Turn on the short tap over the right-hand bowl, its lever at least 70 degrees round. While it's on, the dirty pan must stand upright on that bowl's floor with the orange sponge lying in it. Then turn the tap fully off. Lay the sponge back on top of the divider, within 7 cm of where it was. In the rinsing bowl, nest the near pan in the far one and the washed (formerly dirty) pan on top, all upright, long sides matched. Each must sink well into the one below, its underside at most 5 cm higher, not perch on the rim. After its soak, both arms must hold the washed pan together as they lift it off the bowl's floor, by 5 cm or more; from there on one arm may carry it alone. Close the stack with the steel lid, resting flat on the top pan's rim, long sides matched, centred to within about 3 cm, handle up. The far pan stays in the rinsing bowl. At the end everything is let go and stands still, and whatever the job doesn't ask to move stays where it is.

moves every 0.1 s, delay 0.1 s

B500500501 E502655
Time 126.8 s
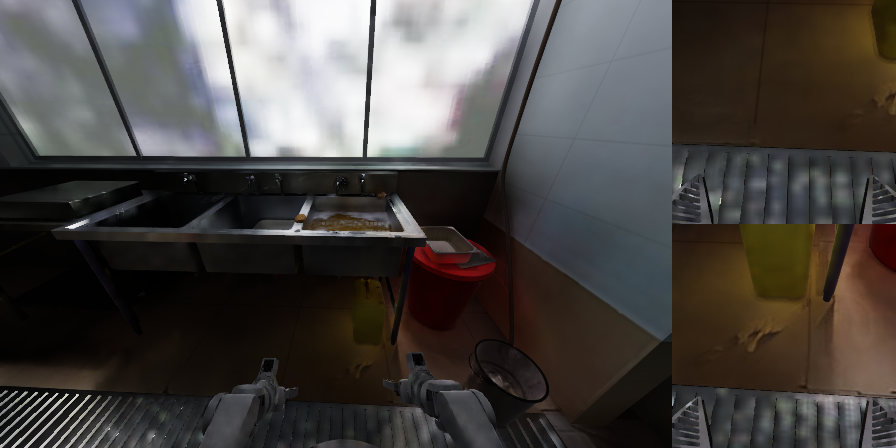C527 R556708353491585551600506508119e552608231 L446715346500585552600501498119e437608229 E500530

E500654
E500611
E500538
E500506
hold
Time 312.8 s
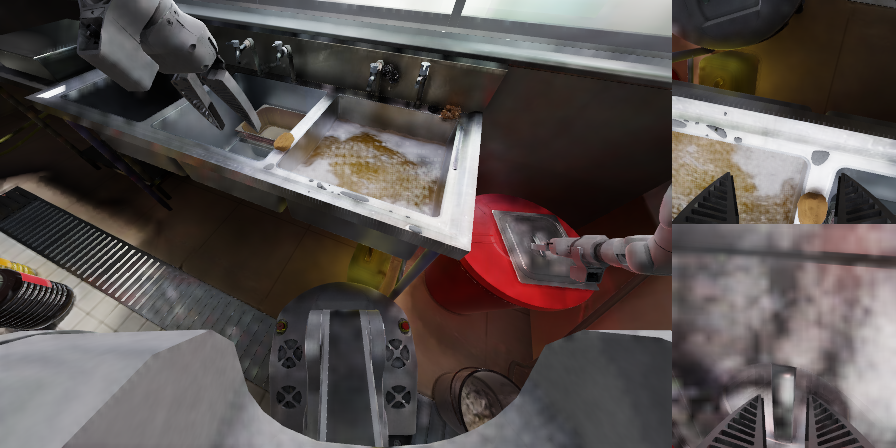C557 R697680338528581551404526511032e626542280 L451565352516596522404510527079e403464263 E500557

hold
R500500500500500500468
R500500500500500500468
R500500500500500500485
R500500500500500500485
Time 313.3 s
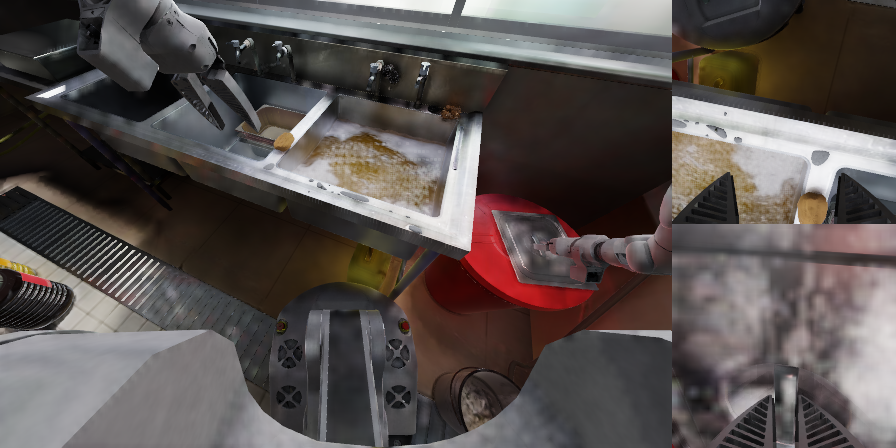C557 R697680338528582551404525511016e626540280 L451565352516596522404510527079e403464263 E500557

R500500500500500500485
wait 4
R498477499
R497454498500499500490
R491439506503496500490
R484438507504494500490
R476443500503493501490
R472446497503491501490
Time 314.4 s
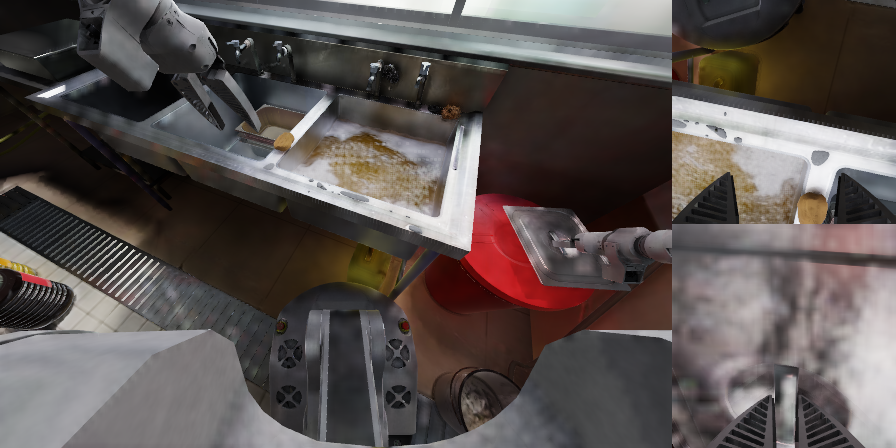C557 R694658331525583550404526506016e626519284 L451565352516596522404510527079e403464263 E500557

R470449493503490500490
R469450491502490500490
R468451490502489501490
R469451489502489501490
R469452487502489500490
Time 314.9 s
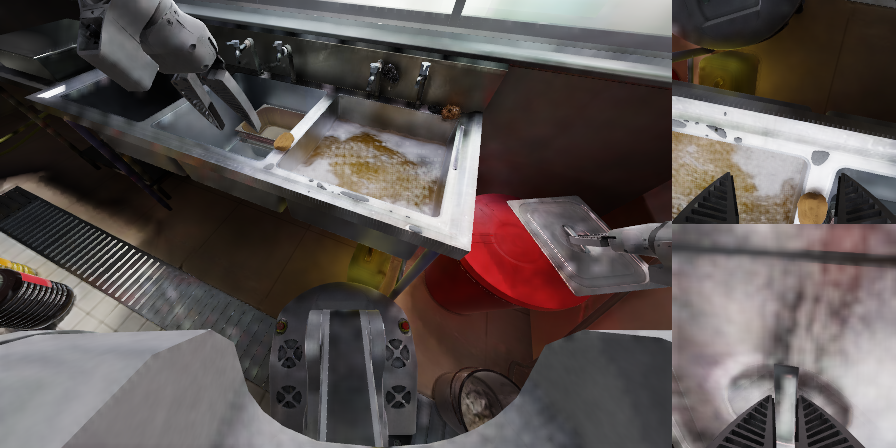C557 R681635322516583554404525490016e621497285 L451565352516596522404510527079e403464263 E500557

R469453487502489500490
R467455485502488500490e489466490
R466457483502487500490e490468487
R467458483503488500490
R465461481502487500490
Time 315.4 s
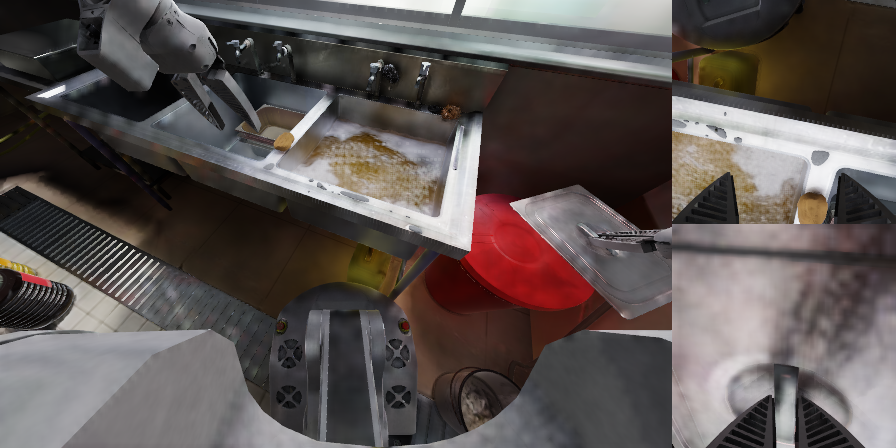C557 R667615311505583556407525472016e616483283 L451565352516596522404510527079e403464263 E500557

R463463478501487500490
R466461481503487500490
R467460483504487500490e489460454
R468460482504487499490e485463456
R470461481503488499490
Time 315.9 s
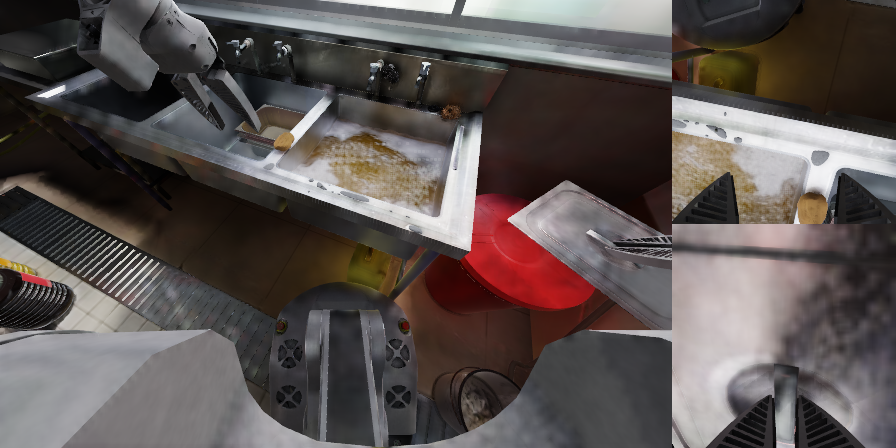C557 R647598296490583555416523451016e611466270 L451565352516596522404510527079e403464263 E500557

R469462480503488499490
R480476491503493499490e485479468
R496489504503498499490e493490481
R501496504
R500497504
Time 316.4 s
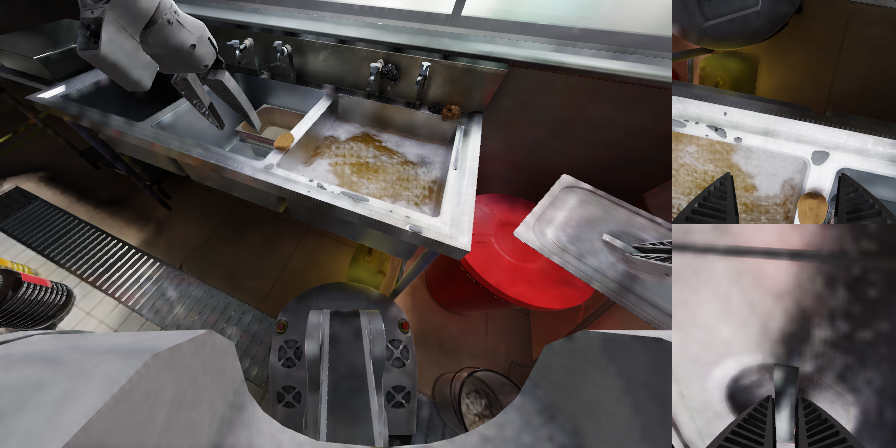C557 R636585287483582554425525439016e603455255 L451565352516596522404510527079e403464263 E500557

R500498503
R500498503
R500499502
R500499502
hold
B501503500
B504507501
B506511501
B509515501
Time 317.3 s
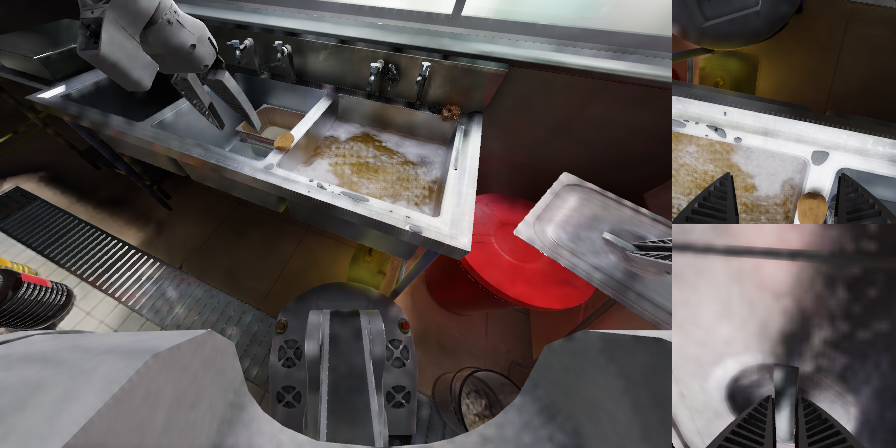C557 R635585288483582555425525439016e603455255 L451565352516596522404510527079e402464263 E500557

B511517501
B512518501
B513518502
B513518502
B513518502
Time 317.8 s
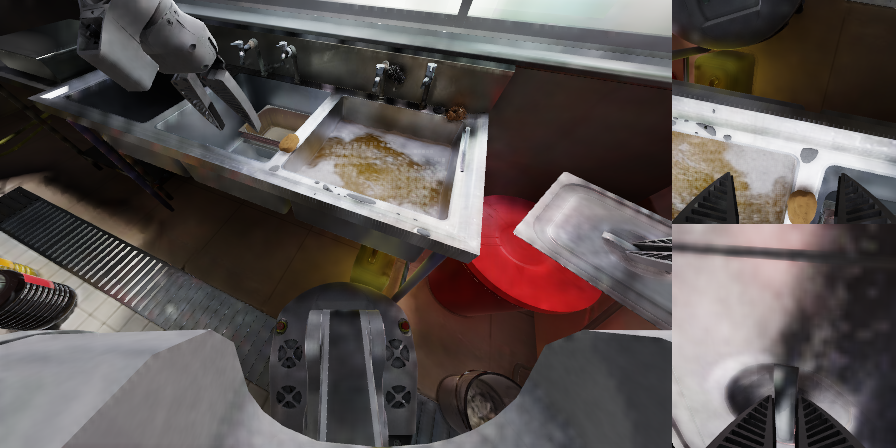C556 R634586288483582555425525439016e602456255 L450566353516596522404510527079e401464265 E500557

B514518502
B514518502
B514518501
B514517501
B513517502
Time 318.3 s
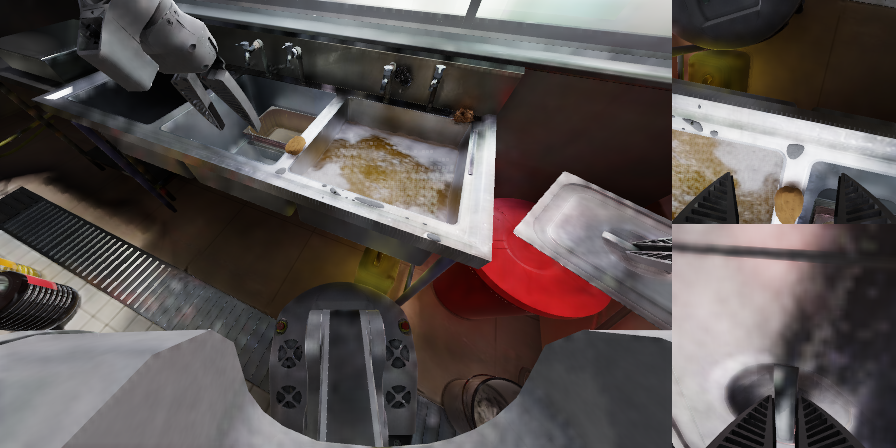C557 R635585289483582555425525439016e602455255 L450565353516596522404510527079e402464264 E500557

B513517502
B513518502
B513518502
B514518502
B514518502
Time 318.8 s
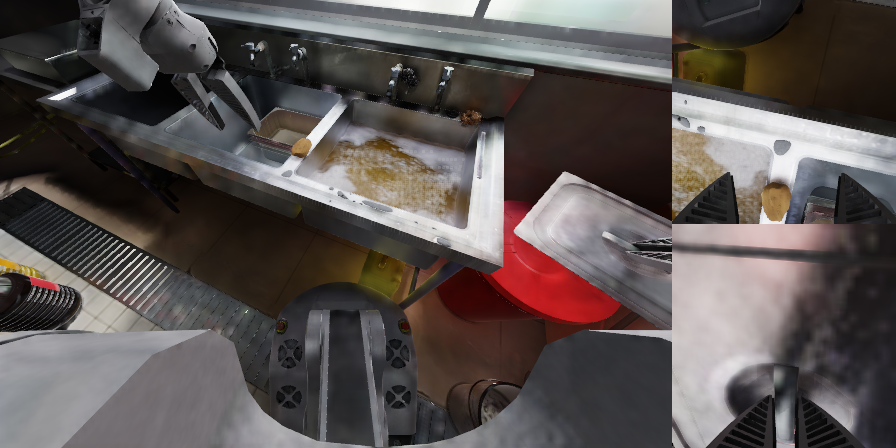C557 R634584290483582555425525439016e602454256 L449564354516596522404510527079e401462265 E500557

B514518501
B514518501
B513518502
B513518502
B513518502
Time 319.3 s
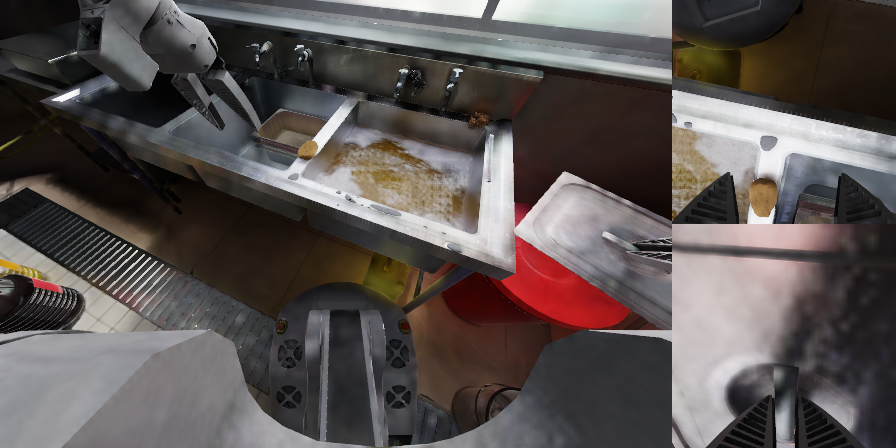C557 R634581289483582555425525439016e601451255 L449561353516596522404510527079e400460264 E500557

B513518502
B514518502
B514517501
B514517501
B514517502
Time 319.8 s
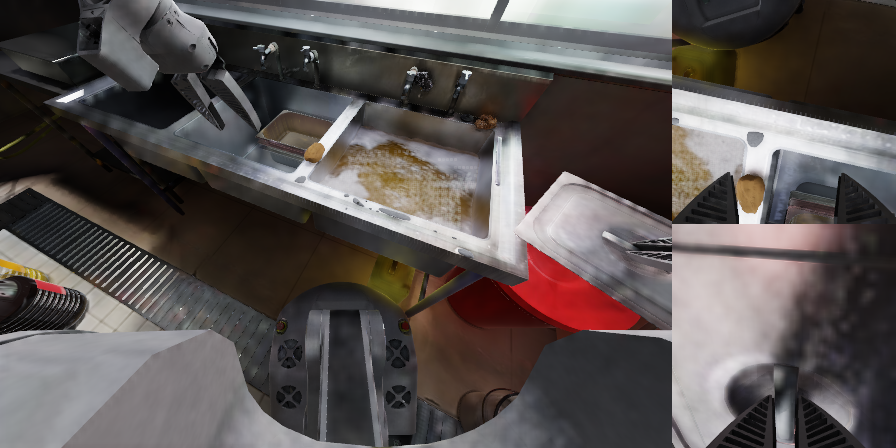C557 R634584289483582555425525439016e602454255 L449564353516596522404510527079e401463263 E500557

B513518502
B513518501
B513518501
B514518501
B514517501
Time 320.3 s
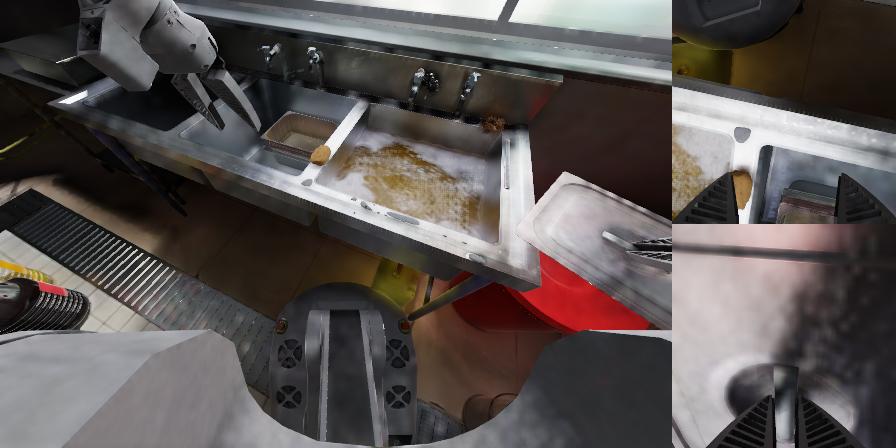C557 R634583289483582555425525439016e602454255 L449564353516596522404510526079e401462263 E500557

B514517500
B514517500
B514517500
B514517500
B514517500
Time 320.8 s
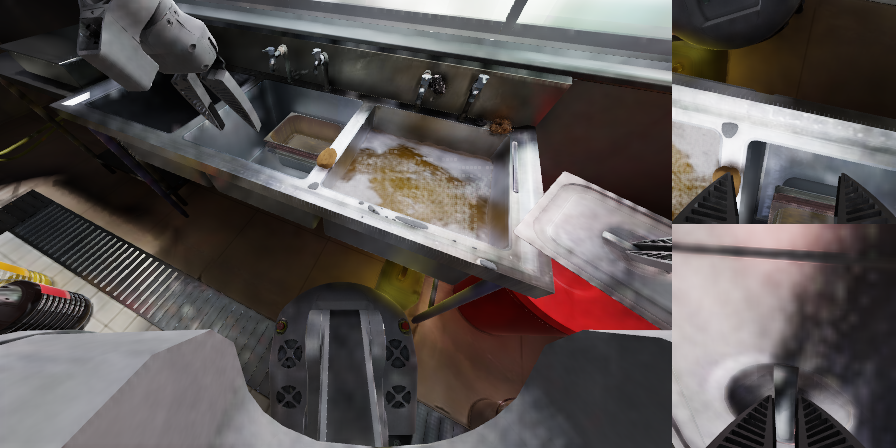C557 R634586289483582555425525438016e602456255 L449566351516596522404510526079e402465262 E500557

B514517500
B514518500
B514518500
B514518500
B514517501
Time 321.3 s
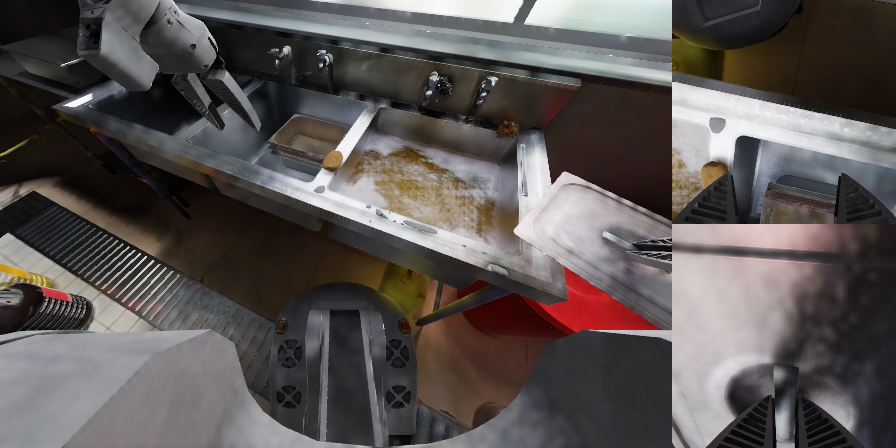C558 R635584286483582555424525440016e603455253 L451565352516596522404510527079e402463263 E500557

B514517500
B514517500
B514517500
B514517500
B514517500
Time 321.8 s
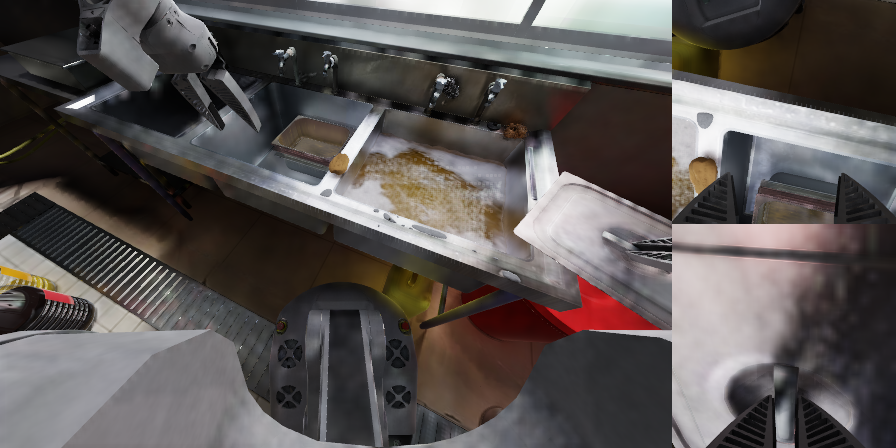C557 R637582288483582555425525439016e604452255 L452562353516596522404510527079e404461263 E500557

B514517500
B514518500
B514518500
B514518500
B514517500
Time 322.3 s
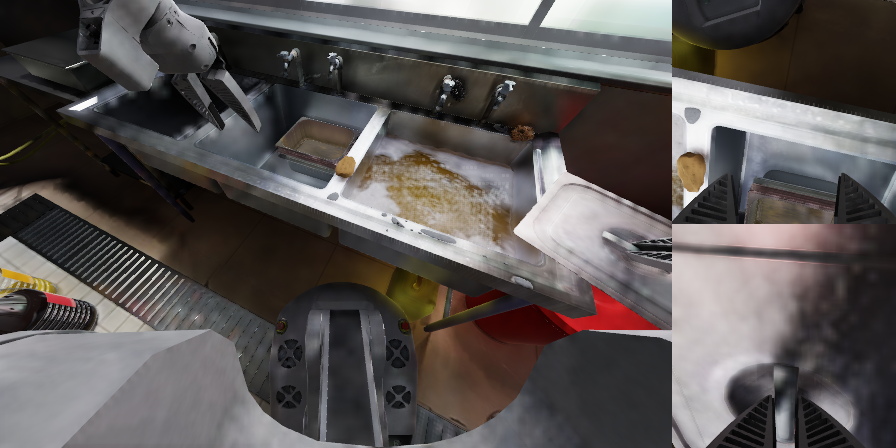C557 R634582288484582555424525440016e601452255 L450562354516596521404510528079e401461265 E500557

B514517500
B514517500
B514517500
B514517500
B515517500
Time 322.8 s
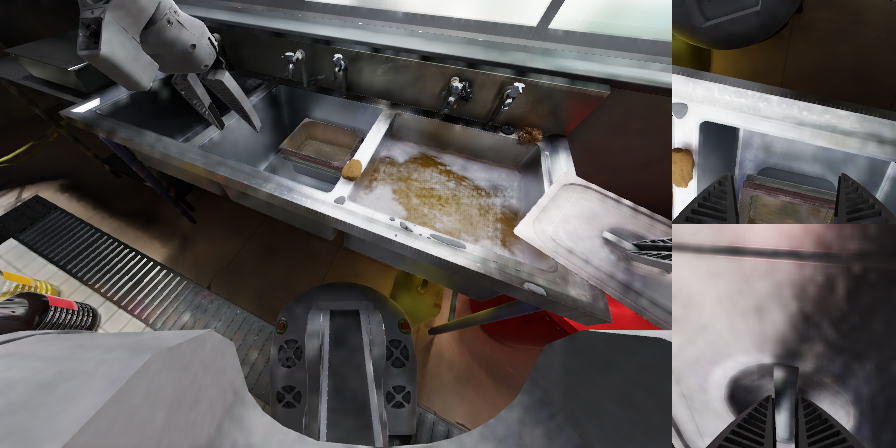C556 R634583291482582555426525438016e602453257 L449563353516596522404510526079e402462263 E500557

B516516500
B517515500
B518515501
B518514500
B518514500
